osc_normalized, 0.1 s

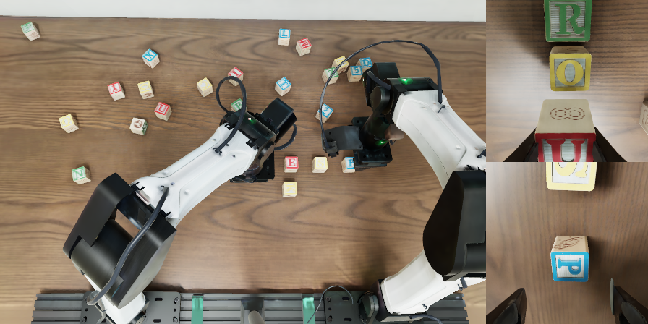R 323 -241 71, -7 -2 -100, 100 3 -7, 54. L 283 8 68, 6 -4 -100, 0 -100 4, 30. Camera 62 34 787, 32 -2 -95, 0 -100 2

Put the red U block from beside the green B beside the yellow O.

[0.001, -0.001, -0.002, 0.000, 0.000, 0.000, -0.05, 0.002, 0.002, 0.000, 0.000, 0.000, 0.000, 0.74]
